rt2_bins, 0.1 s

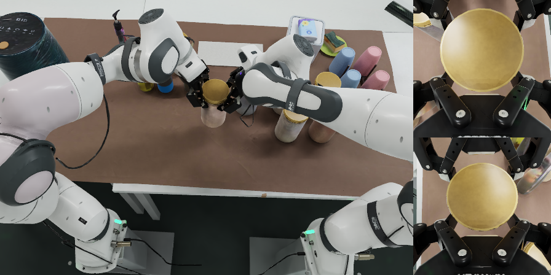R 374 -7 218, 7 55 -83, 99 -15 -1, 83. L 380 39 218, -6 -41 -91, -99 13 0, 83. Camera -196 18 1077, 44 2 -90, 5 -100 0

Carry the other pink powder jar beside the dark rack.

0 125 118 126 128 128 130 47 125 118 126 128 128 131 46
